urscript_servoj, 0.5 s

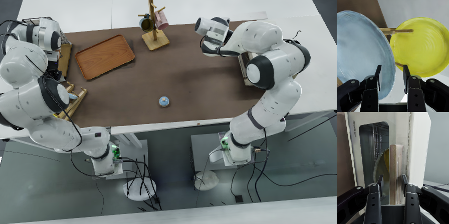R joints 1 9 15 -117 -59 93 40, 535 -491 181, -1 -87 -49, 0 -49 87, 35. L joints -4 -7 10 -123 28 81 125, 313 632 202, -64 33 -69, -61 33 72, 36. Camera -229 14 1065, 37 -2 -93, -8 -100 -2
servoj([0.0108, 0.1538, 0.2578, -2.0473, -1.0335, 1.6296, 0.7014]) # right
rq_move(152) # right
servoj([-0.0642, -0.1271, 0.1728, -2.1532, 0.4965, 1.4088, 2.1893]) # left
rq_move(152) # left

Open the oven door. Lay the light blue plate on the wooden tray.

servoj([0.0085, 0.1441, 0.2530, -2.0613, -1.0417, 1.6408, 0.7095]) # right
rq_move(255) # right
servoj([-0.0610, -0.1476, 0.1776, -2.1795, 0.4935, 1.4277, 2.1795]) # left
rq_move(254) # left
